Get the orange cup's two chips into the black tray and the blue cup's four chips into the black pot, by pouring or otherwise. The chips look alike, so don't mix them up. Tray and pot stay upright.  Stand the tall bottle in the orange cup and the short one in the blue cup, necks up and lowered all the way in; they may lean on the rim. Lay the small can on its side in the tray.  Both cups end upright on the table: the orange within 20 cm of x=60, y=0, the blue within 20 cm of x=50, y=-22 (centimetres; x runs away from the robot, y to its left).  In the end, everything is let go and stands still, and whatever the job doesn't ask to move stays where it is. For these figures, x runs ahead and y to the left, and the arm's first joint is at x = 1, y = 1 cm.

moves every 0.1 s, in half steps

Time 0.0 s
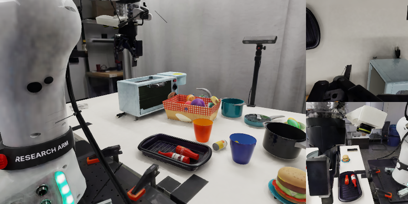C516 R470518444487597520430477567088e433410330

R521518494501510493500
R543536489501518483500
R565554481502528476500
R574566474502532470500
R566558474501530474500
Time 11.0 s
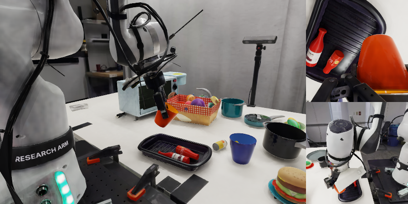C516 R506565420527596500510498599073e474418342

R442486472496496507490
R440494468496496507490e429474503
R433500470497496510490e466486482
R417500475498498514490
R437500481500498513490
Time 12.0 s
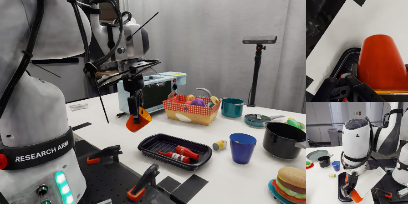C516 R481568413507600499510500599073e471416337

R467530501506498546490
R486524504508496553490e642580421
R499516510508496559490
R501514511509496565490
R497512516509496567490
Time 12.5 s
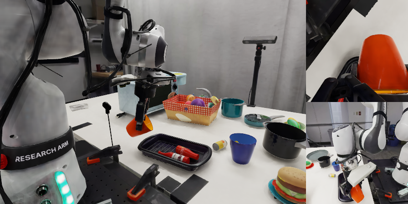C516 R483572411479598501511501599073e488426328

R496510517510498566490
R497508516510498566490
R498504514510496563490
R497500513509496549490
R497496513509496549490
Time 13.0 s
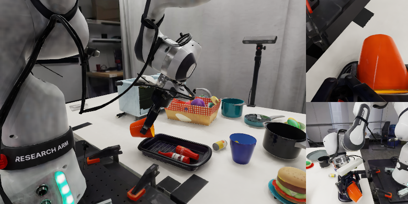C516 R485575411448585506511500599073e505446315

R497494510507496550490e551598467
R500492506508496556490e547602475
R503492505508496559490
R501490508507496558490
R497490510508496556490
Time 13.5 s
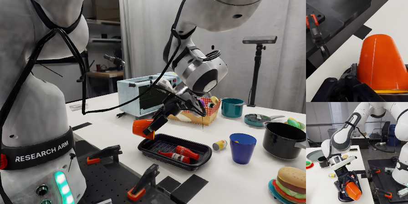C516 R486575411425565509512500599073e512461311

R494490513507494548490
R494490510505494538490
R494490508502494525490
R492490504501494517490
R493490499499494510490
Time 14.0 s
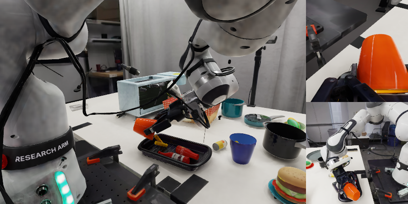C516 R487575413415551512513499599073e516472310

R493490496499492507490
R492490494498492506490
R492490494498492506490
R494492495499494504490
R497494497
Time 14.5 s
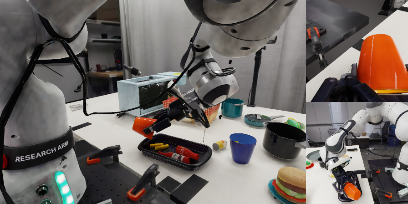C516 R486574412413549509510500599073e517472311

hold
hold
hold
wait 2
R480494502500500487490
R463490503499500476490
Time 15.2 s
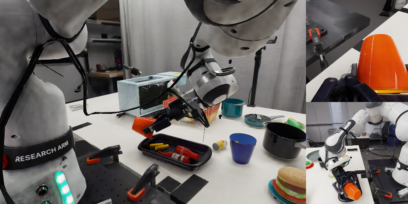C516 R485573413413549509509499600073e516471312

R459482505497502461490
R464476499492502447490
R498470493490502437490
R529470488487502432490
R556478487485502430490e426342532
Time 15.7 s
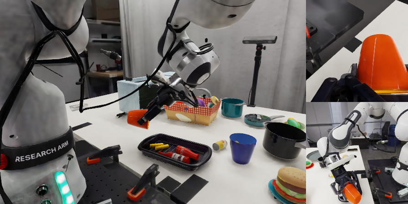C516 R482567418428569509509496599073e512458312

R571486489485502430490e423350545
R580496494485502430490
R583500497488502430490
R586506504488502430490
R586508507490502431490
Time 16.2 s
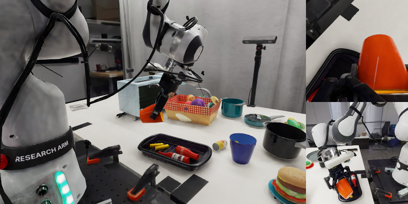C516 R495565420457590506509497600073e502440320

R585510511490502431490
R586508512490502431490e414406603
R588512514490502431490e412414611
R591510513490502431490
R592508515492502431490
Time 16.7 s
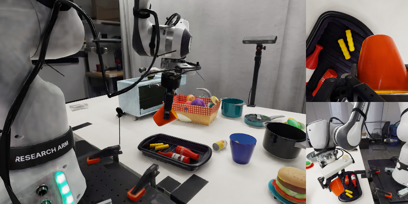C516 R509568424490600501508500600073e493429335

R592502517494502432490
R591500522496502434490
R588500526499502436490
R584502531500500438490
R580504533502500442490
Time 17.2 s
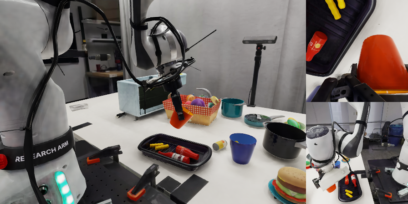C516 R525571427529596496508502600073e487426350

R576508530501500443490
R575514529501500443490e503524565
R570524532499500445490e514536567
R560532532501500449490
R541532529501498464490
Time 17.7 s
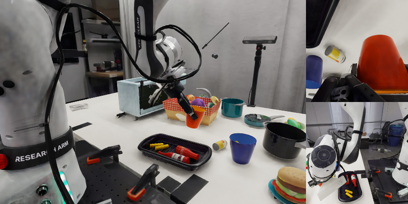C516 R540572430561579493509502600073e487430360

R528540526503498474490
R522542521504498480490
R518544515504498483490
R511542515504498485490
R507538514503498490490
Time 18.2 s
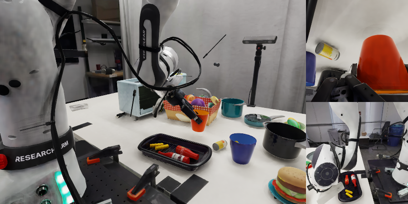C516 R545577432571570491510502599073e491436366

R501534514504496493490
R498532512504496495490
R497532510505496497490
R495534509505496497490
R495530509505496497490
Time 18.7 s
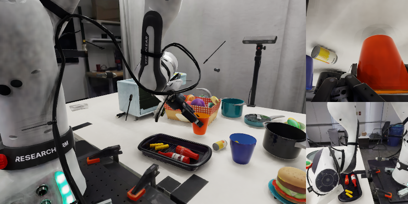C516 R546580433572568491510502599073e493439368

R492526509505496497490
R489520509504496498490
R489516509504496498490
R491512508504496498490
R491512508506496500490
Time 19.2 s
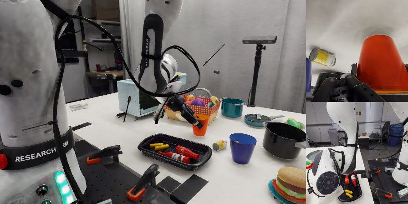C516 R546581434573568492510501600073e494441369

R492512504
R493510502
R493506499
R496502499
R496502499
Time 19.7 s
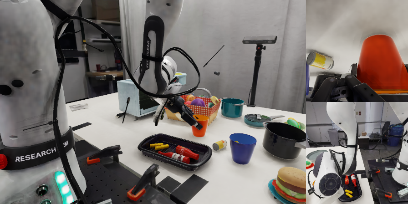C516 R545583434574567494509500600073e494441370

R496502499
R496502499
R496502499
R496502499
R496500499
R496500499
R496500499
R496502499
R497502497
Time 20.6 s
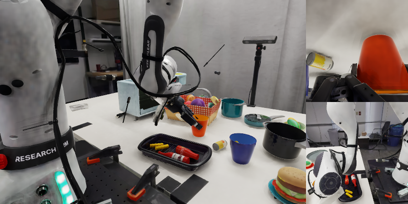C516 R545583434573568494508499600073e494441370

R497502497
R497502497498500499516
R498500496498500499516
R498500496498500499516
R503498497498500499509
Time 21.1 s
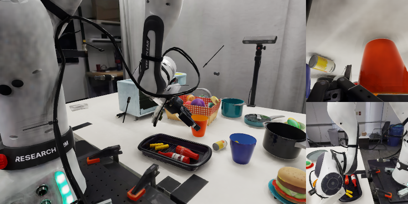C516 R544584433572569494508500600088e494441370

R510492503
R512492505
R512492505
R512492505
R509492505
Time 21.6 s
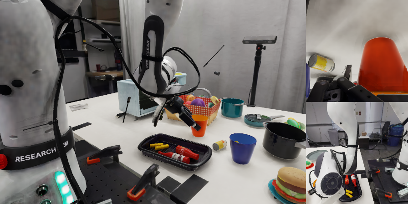C516 R544583434573568494508500600088e494441370

R506494502
R503496500
hold
hold
hold
hold
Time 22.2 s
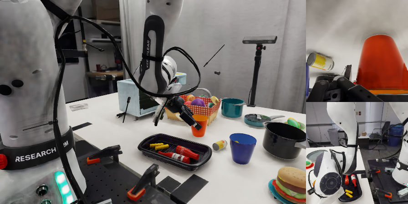C516 R545583434573568494508500600088e494441370

hold
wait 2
R476490498
R456478497
R431454492500504500500
R413430485502508501500
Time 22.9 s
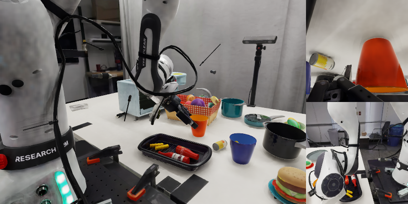C516 R540581435573568494507500600088e491439369

R416422463502516504489
R423422443503520505489
R439434433503522505492
R445452420505526507474
R444468411507528511474
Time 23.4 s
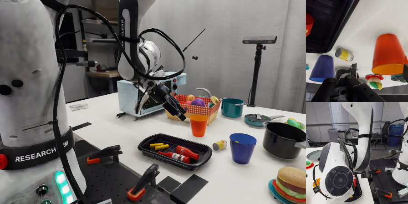C516 R528570427570570486518501598068e480428366

R442480410510530513477
R440488410511532515462
R437492410511532515472
R438494415513532513474
R437498416513532513483
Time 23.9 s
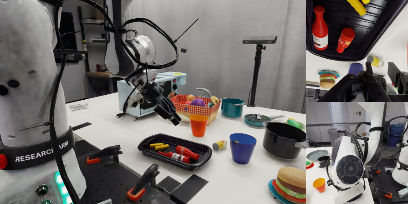C516 R518569410562575476534502594028e473421360

R437502416513532513493
R441504421513532513500
R457502446511524509500
R464508459512522507500
R467514467512520507500
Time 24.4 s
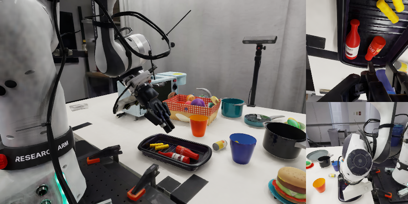C516 R510571398554579470547502588025e467418357

R466520472512518507500
R469520474509518508500
R474518481509516508500
R478516489509514508500e493498502
R481518495510512506500e499500504
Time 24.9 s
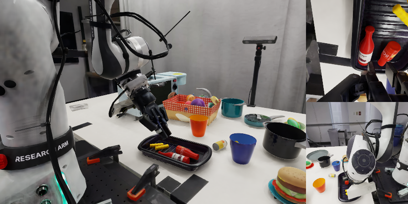C516 R506574392550580467552502585025e467418357

R484520497509512505500
R483520501509510505500
R483522504509508505500
R484524507509508505500
R487522510509506505500
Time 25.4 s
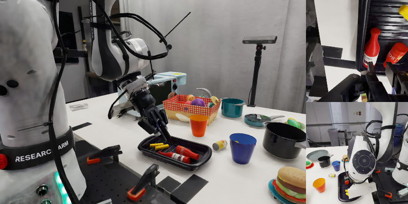C516 R505575390549581466555502583025e467418357

R487518513509506505500
R491516514507504504500
R490514515507504504500
R492514516507504504500
R494512513507502504500
